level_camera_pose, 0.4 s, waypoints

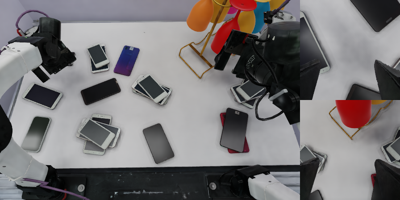R 242 432 322, 1 53 85, 97 18 -13, 90. L -354 612 415, -46 79 41, 68 1 73, 90. Camera 704, 1 91 42, 100 -1 0
R560608331501553585597518487090 L412653354454579541568501573090

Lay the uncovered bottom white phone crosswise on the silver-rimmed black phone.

L394654338438574527541501591090
